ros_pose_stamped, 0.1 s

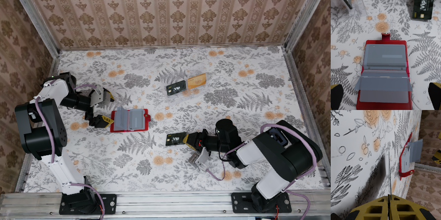R 223 -55 43, 29 87 -41, 12 39 91, 0. L 332 240 104, 6 -78 -62, -100 -8 0, 93. Camera -162 -1 947, 50 3 -86, 0 -100 -3
right_pose: {position: {x: 0.2230, y: -0.0554, z: 0.0432}, orientation: {x: 0.129, y: 0.830, z: 0.536, w: 0.089}}
right_gripper: {position: 0.0004}
left_pose: {position: {x: 0.3324, y: 0.2404, z: 0.1038}, orientation: {x: 0.660, y: -0.611, z: 0.321, w: 0.297}}
left_gripper: {position: 0.0933}

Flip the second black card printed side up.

right_pose: {position: {x: 0.2229, y: -0.0553, z: 0.0433}, orientation: {x: 0.130, y: 0.829, z: 0.537, w: 0.089}}
right_gripper: {position: 0.0000}
left_pose: {position: {x: 0.3324, y: 0.2404, z: 0.1040}, orientation: {x: 0.660, y: -0.611, z: 0.321, w: 0.297}}
left_gripper: {position: 0.0935}
